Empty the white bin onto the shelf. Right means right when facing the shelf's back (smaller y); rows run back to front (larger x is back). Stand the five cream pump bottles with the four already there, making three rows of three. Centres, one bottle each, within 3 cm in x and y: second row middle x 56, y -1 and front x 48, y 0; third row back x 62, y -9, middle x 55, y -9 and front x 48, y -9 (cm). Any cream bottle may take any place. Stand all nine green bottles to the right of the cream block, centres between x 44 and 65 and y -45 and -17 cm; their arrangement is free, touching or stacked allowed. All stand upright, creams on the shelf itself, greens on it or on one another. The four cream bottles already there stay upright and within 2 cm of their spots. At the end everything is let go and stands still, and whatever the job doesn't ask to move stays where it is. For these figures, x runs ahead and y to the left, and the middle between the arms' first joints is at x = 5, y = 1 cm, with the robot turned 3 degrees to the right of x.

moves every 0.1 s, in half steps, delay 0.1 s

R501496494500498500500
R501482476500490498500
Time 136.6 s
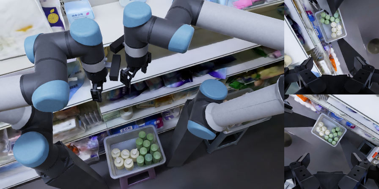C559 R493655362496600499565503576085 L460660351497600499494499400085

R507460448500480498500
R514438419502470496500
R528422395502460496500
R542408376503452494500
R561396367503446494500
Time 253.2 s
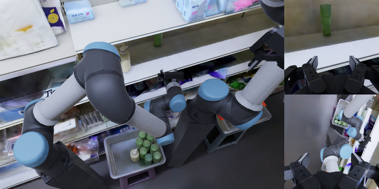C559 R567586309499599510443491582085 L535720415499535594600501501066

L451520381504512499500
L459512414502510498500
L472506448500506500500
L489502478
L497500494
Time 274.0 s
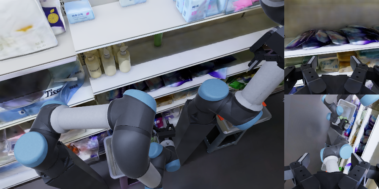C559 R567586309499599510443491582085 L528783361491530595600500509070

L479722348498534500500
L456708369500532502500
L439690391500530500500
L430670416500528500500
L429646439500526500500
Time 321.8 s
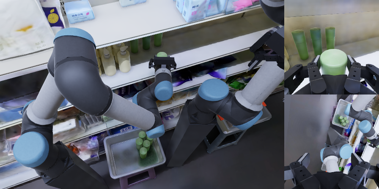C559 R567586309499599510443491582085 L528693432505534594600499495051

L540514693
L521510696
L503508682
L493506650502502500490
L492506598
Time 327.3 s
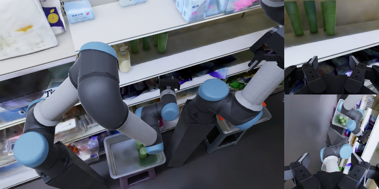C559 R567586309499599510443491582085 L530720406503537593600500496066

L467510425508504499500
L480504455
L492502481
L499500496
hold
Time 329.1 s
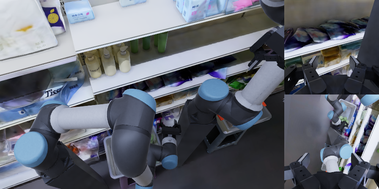C559 R567586309499599510443491582085 L538778362509540591599500490066

L440738384500500502500
L416726399504500502500
L399708419508498503500
L389686439508498501500
L388662462510498499500
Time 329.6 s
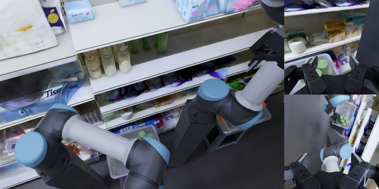C559 R567586309499599510443491582085 L520827340508538592600501491066

L394634478510500497500
L407604490510498497500
L426574499508500499500
L453546502
L477522503
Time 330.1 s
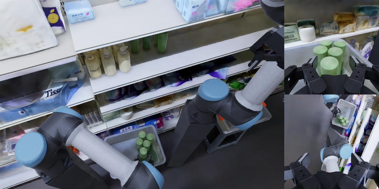C559 R567586309499599510443491582085 L501849337509531595600500491066

L492508503
L496504503
L496504503
L496504503
L496504503
L496504501
hold
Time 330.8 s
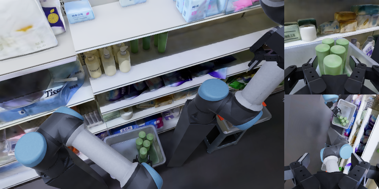C559 R567586309499599510443491582085 L500850337509531595600501491066

hold
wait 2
L506502501500484498500
L510504501500470498500
L514504502500460498500
L516504500500460500500
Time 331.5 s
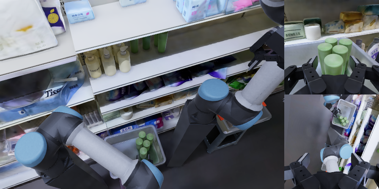C559 R567586309499599510443491582085 L501851338495531595600500505066

L516510502500464500500
L514514504500468500500
L507520509500482498500
L503522510500492500500
L498526512
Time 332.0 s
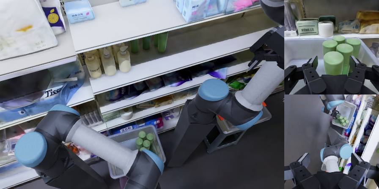C559 R567586309499599510443491582085 L503855339476531592597500526066

L498526514
L496524516
L496520518
L496516518
L495514520
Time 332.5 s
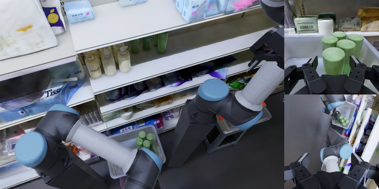C559 R567586309499599510443491582085 L502860342475531592597500526066

L495510520
L495508522
L495506520
L495504520
L496504516
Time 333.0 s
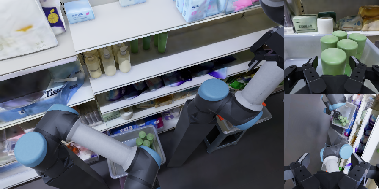C559 R567586309499599510443491582085 L501862346475531592597500526066

L496502514
L497502508500500500460
L498500504500500500460
L498500502500500500460
L498500502500500500460
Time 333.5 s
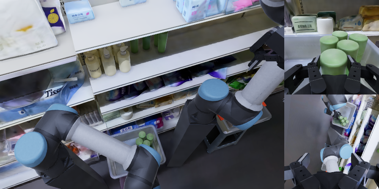C559 R567586309499599510443491582085 L501862348475531592597500526051

L498498502500500500460
L498498502500500500460
hold
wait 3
L502492500
L502484500
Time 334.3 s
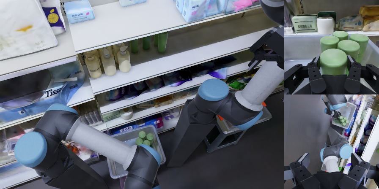C559 R567586309499599510443491582085 L500862348475531592597500526051

L502472500
L504468499
L504464499
L506466499
L504464499
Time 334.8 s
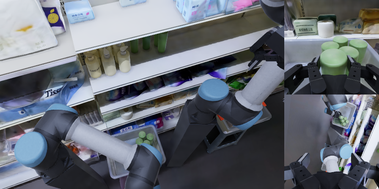C559 R567586309499599510443491582085 L500856348475531592597500526051

L506466497
L504466499500508500490
L506466497500516500490
L506464497500522500490
L508464497500522498490
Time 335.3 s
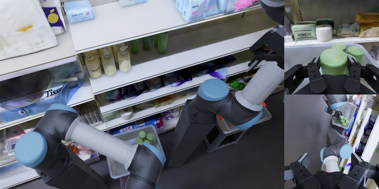C559 R567586309499599510443491582085 L500849348482531593598501519051

L506474497500516498490
L506474497500516498490
L506472497500516500490
L506464497500522500490
L506464497500522500490
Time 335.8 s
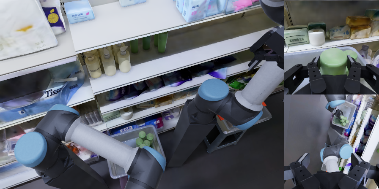C559 R567586309499599510443491582085 L500842349495531595600500505051

L507474495500516500490
L507474495500514500490
L507472495500516500490
L506464497500522498490
L508464497500522498490
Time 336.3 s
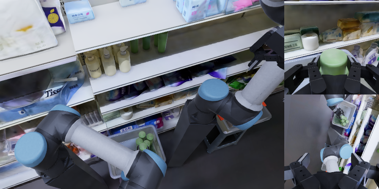C559 R567586309499599510443491582085 L500836348508531595600500491051

L506474497500516500490
L504474497500516500490
L504472497500518500490
L504466497500522500490
L504468499500522500490
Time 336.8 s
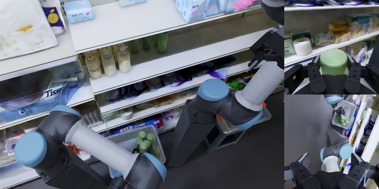C559 R567586309499599510443491582085 L501829348522531592597500477051

L502478498500516500490
L500476500500516500490
L500474498502516500490
L498466500502520500490
L498468500502522500490
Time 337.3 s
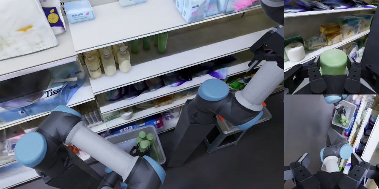C559 R567586309499599510443491582085 L502823348534531589593499464051

L498478500500516502490
L498490500502508502490
hold
hold
hold
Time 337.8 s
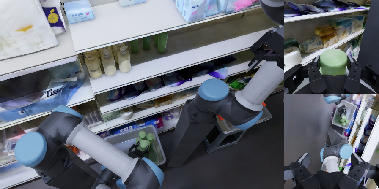C559 R567586309499599510443491582085 L501821348540531586591500458051

hold
L506494499
L524480501498498500490
L550456506496494501490
L577428514494490501490
L597398527494486501490
L609368546494486501490
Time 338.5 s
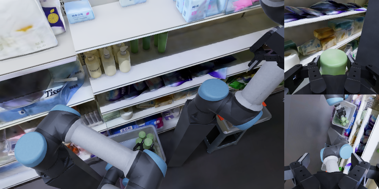C559 R567586309499599510443491582085 L513809350535534587593500462051

L614338571494484501490
L608310598494486501490
L595284625496484499490
L570264646498486500490
L542250661500486498490
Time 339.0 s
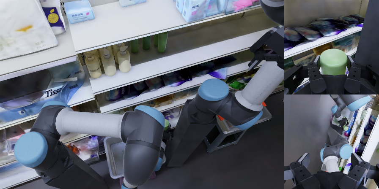C559 R567586309499599510443491582085 L536766373524537590596500474051

L511244667502488498490
L483248665504488499490
L460264652506488499490
L445288634506490499490
L440322609506492499490
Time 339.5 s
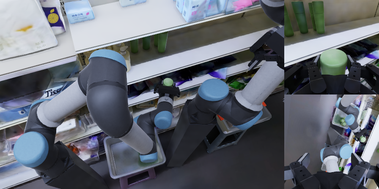C559 R567586309499599510443491582085 L532711409516534593599500483051

L445364582506494499490
L464416548504496499490
L483462520
L495488505
L500496502
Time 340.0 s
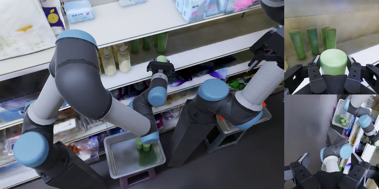C559 R567586309499599510443491582085 L525693420513531594599500486051

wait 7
L500504530498500500490
L493512604494498499490
L475520694492498499490
L447518755
L427512753500502500490
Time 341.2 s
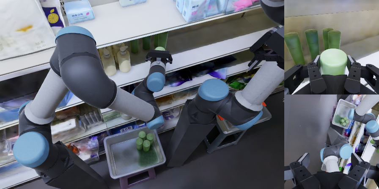C559 R567586309499599510443491582085 L521694449513534593599499486051

L432506683
L463506586
L489506521
L502508500
L502508500
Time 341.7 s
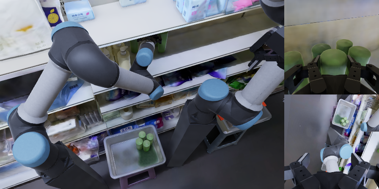C559 R567586309499599510443491582085 L512694472514534593599499486051

L502506500
hold
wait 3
L500508498
L500514498
L500516500
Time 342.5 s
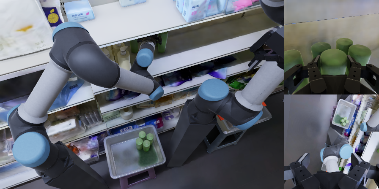C559 R567586309499599510443491582085 L512696472514534593599499486051

L500514500
L500512500
L500508500
L498506500
L500502500502500498515
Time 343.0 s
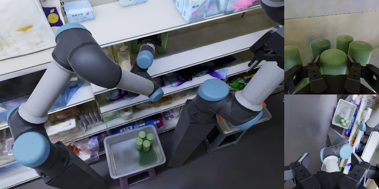C559 R567586309499599510443491582085 L512698472514534593599499486051

L500502500502500500515
L500502500500500500515
L498502500500500500509
L499492492
L496482485
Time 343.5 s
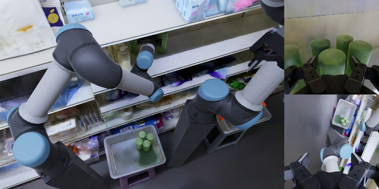C559 R567586309499599510443491582085 L512698471514533593599498486066

L497476479
L497474479
L498484486
L499492494
hold
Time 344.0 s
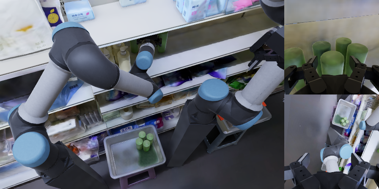C559 R567586309499599510443491582085 L512695468514533593599499486066

hold
L507502475498500500500
L523508412496498501500
L537512335494498501500
L534508281
L517500272500500502500
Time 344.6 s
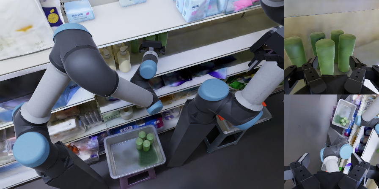C559 R567586309499599510443491582085 L517697444513536593599499487066

L499492304506502501500
L490490372506502501500
L493492443
L498496486
hold
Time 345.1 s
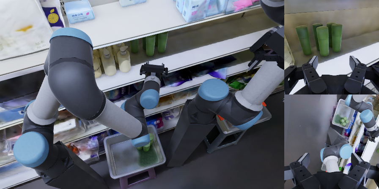C559 R567586309499599510443491582085 L516696417513533593599500486066

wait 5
L504508497
L522532487
L544570469496502499500
L567610448494502501500
L580646429492504501500
L584678410494504501500
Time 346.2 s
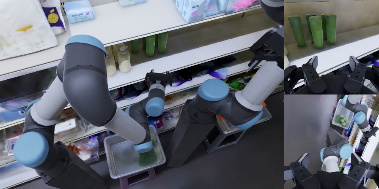C559 R567586309499599510443491582085 L527712408514536592599500485066

L580708393494504501500
L568730380494504501500
L549746371496504501500
L523758366498504502500
L495762366500504502500
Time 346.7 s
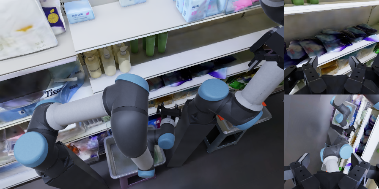C559 R567586309499599510443491582085 L541764381517540590598500481066

L468760375502506502500
L442750388504508501500
L419734405506508501500
L403714423508506499500
L392690444508506499500
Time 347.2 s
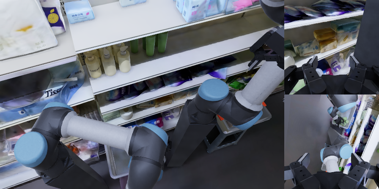C559 R567586309499599510443491582085 L528818356522537590597501476066

L392664462508508497500
L398636479506508499500
L412606491506506499500
L432576497504504499500
L456546500
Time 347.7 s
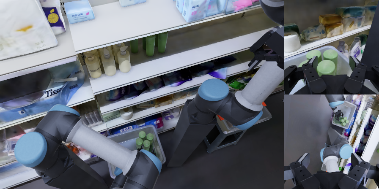C559 R567586309499599510443491582085 L507847350527532591596500471066

L480522501
L492508503
L496506501
L496506503
L496506503
L494504503
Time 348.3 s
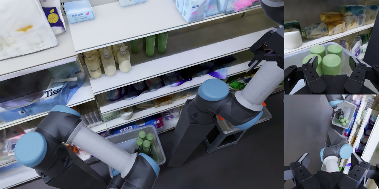C559 R567586309499599510443491582085 L505850351528531591596500471066

L496502501
hold
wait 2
L504502501500486500500
L510502501500470500500
L516502500500458498500
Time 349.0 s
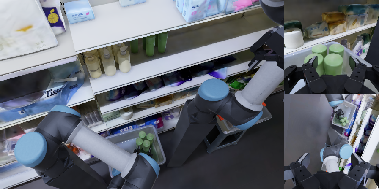C559 R567586309499599510443491582085 L504851351520531593598501479066

L520500501500458498500
L520500499500458498500
L520498499500458498500
L520498499500458498500
L522498499500458498500
